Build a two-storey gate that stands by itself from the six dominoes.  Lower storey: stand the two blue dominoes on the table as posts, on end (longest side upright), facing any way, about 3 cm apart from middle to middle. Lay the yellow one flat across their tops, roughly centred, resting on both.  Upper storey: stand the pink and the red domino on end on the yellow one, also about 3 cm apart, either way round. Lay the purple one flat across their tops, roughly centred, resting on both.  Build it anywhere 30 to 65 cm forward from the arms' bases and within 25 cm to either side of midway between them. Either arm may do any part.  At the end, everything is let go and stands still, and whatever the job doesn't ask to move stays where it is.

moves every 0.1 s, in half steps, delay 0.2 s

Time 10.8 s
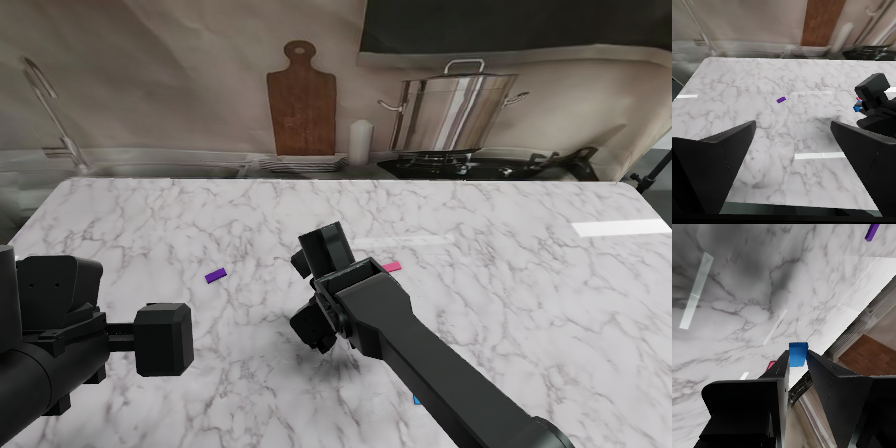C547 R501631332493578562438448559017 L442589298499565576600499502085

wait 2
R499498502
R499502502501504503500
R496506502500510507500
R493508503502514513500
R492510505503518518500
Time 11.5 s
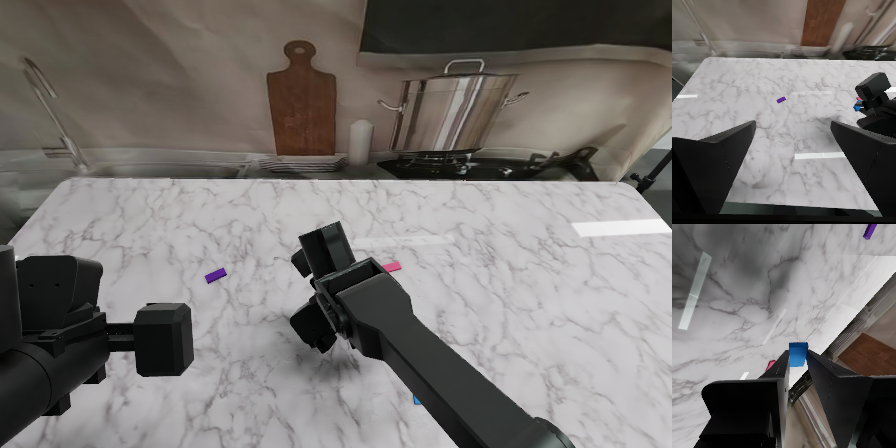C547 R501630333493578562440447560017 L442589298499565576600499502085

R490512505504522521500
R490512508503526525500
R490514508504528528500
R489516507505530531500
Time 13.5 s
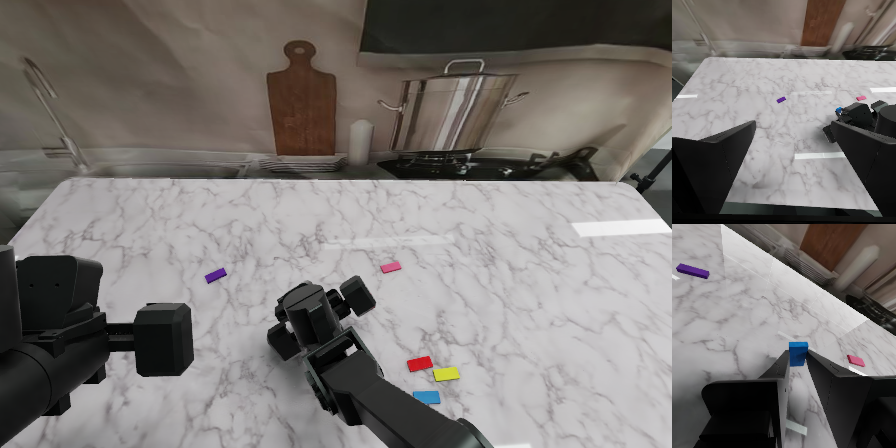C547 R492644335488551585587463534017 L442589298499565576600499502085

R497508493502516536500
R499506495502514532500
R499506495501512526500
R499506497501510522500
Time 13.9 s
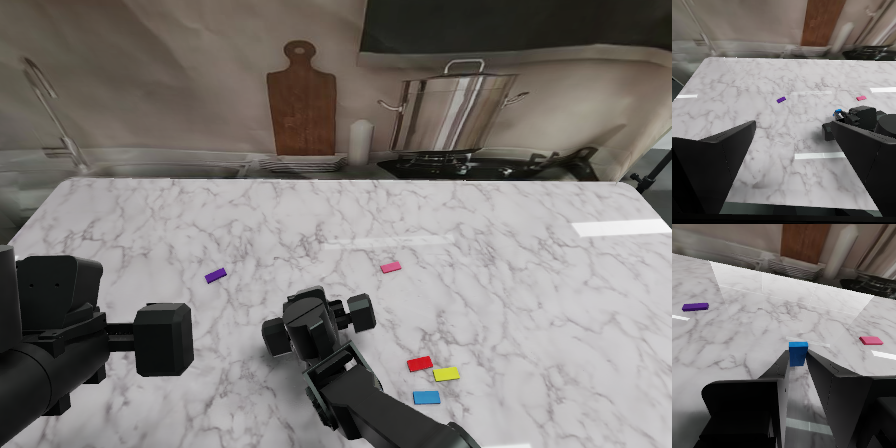C547 R491645333488546588597487520017 L442589298499565576600499502085

R499504497502506515500
R499504497499504509500
hold
hold
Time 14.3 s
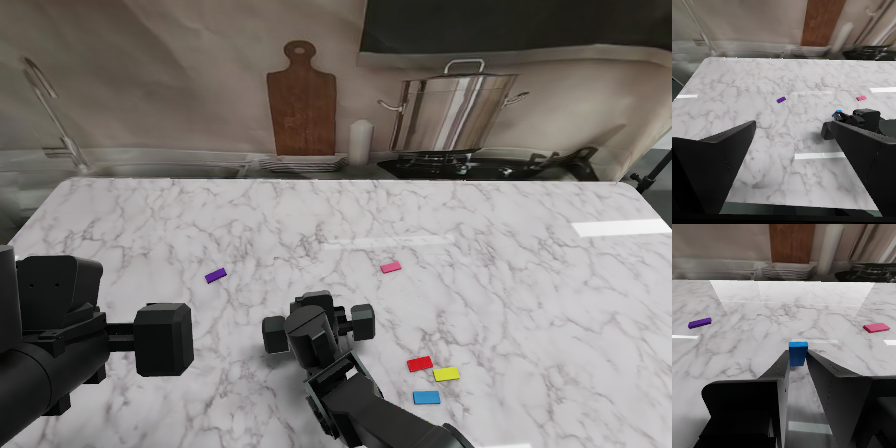C547 R491645333487543589599500514017 L442589298499565576600499502085

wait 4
R500502500
R501508498
R501510498
R501514498
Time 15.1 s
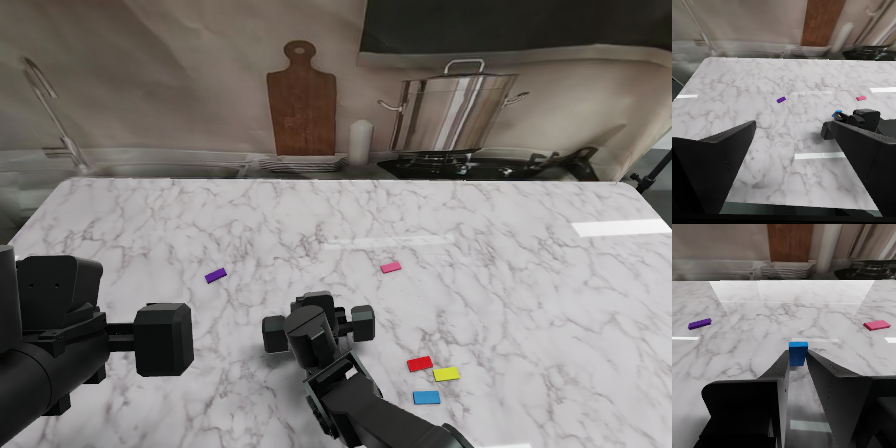C547 R491646333487544589599501513017 L442589298499565576600499502085

R501512498499498497500
R501512498
R500510500
R498508499
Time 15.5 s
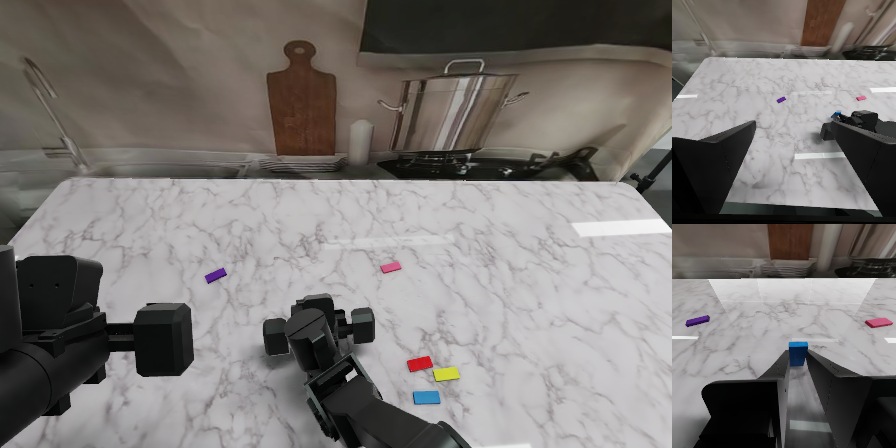C547 R491648332487544589599500514017 L442589298499565576600499502085

R501508498
R499506497
R500506500
R500506500
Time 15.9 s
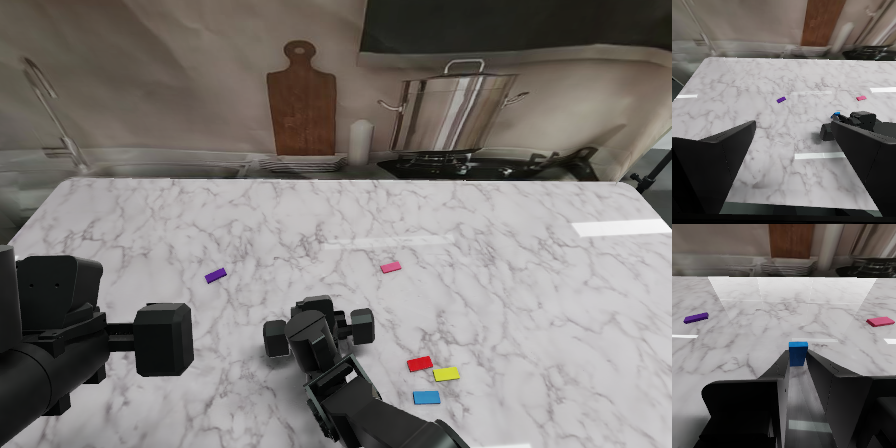C547 R491649332487544589599500514017 L442589298499565576600499502085

R500506500
R501506498
R500508500
R501508498
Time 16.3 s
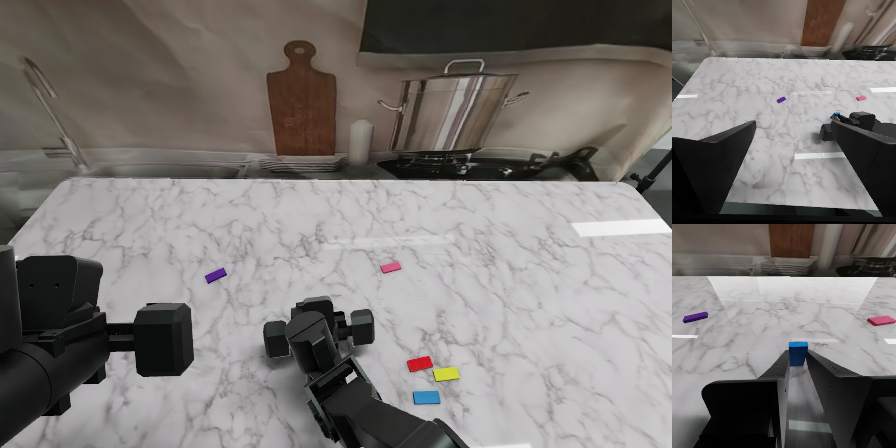C547 R491649332487544589599500514017 L442589298499565576600499502085

R500500500
R500500500
hold
hold
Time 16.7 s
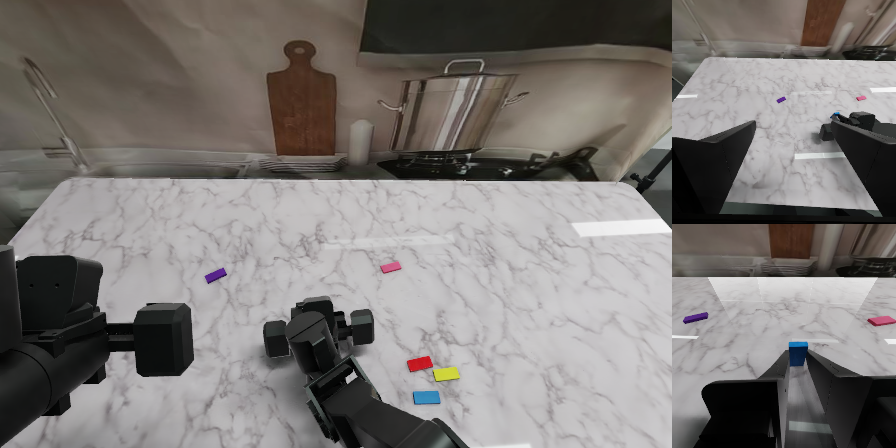C547 R491649333487543589599500514017 L442589298499565576600499502085

hold
R501504498500500500517
R499504497500500500517
R502500501500500500508
hold
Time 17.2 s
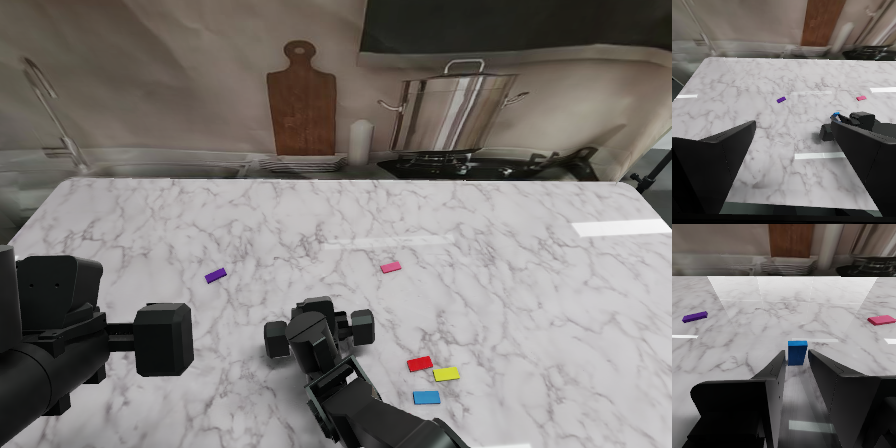C547 R491650332487544589599500514031 L442589298499565576600499502085

hold
hold
hold
R498458499
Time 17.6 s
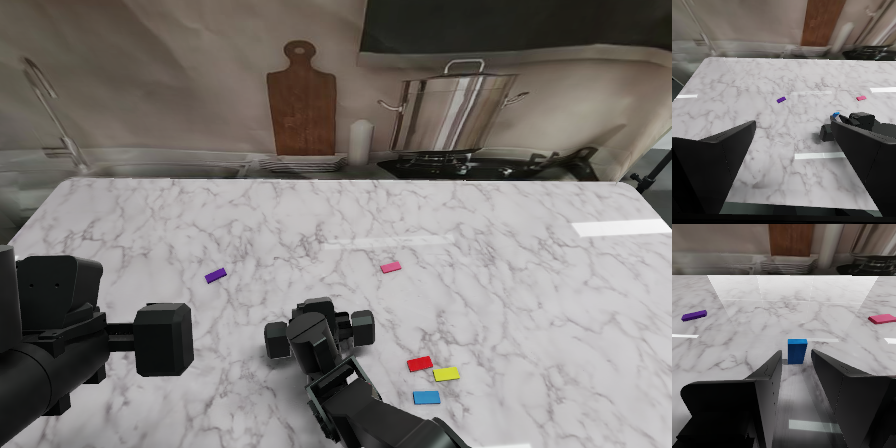C547 R491650332487544589599500514033 L442589298499565576600499502085

R500416500
R515412486489502507500
R534432474477506514500
R550446460470508519500
R557442455470510519500
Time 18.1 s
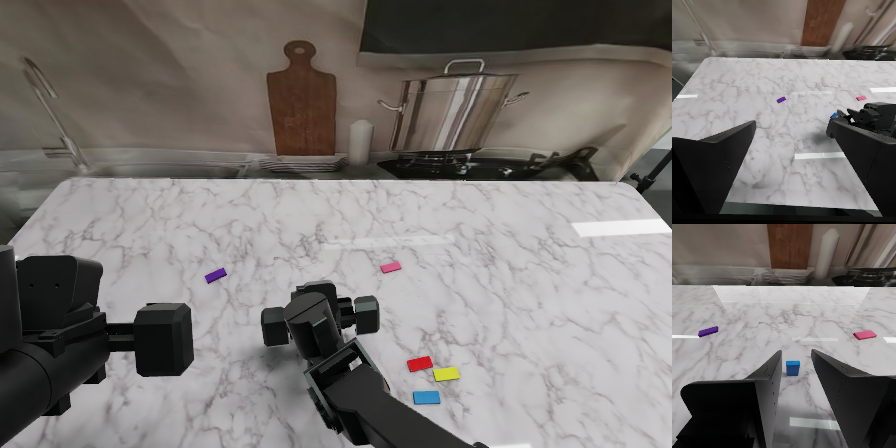C547 R493636331487547587599503513033 L442589298499565576600499502085

R564442452470514519500
R568444450470516519500
R540464468483510513500
R512488488494502506500
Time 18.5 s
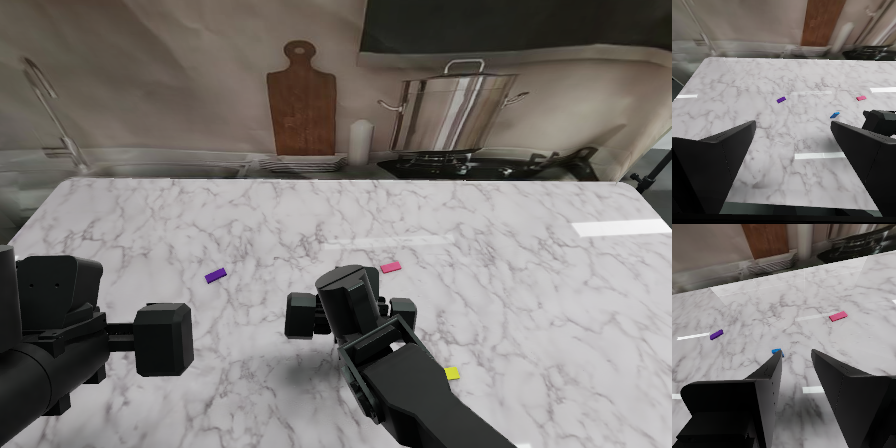C547 R505624322487563576598519502033 L442589298499565576600499502085

hold
hold
hold
hold
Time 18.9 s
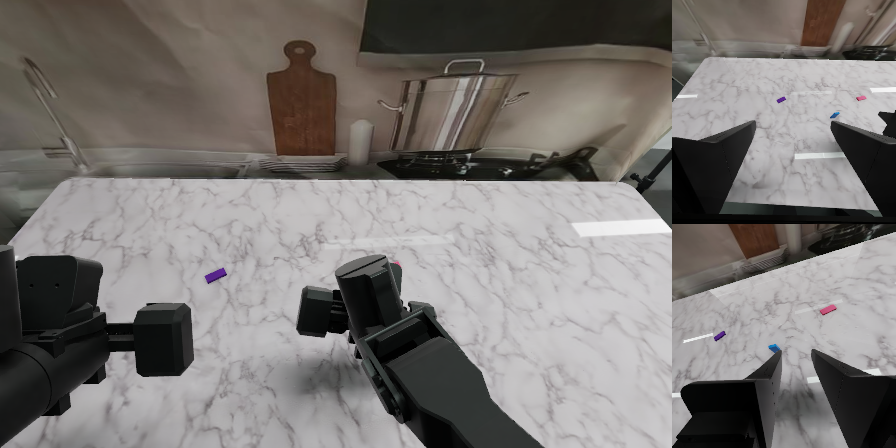C547 R508621319486566574597523498033 L442589298499565576600499502085

R504506500497502501500
R515522498487508506500
R534542495474518517500
R548562487461526526500
R560574478453536532500
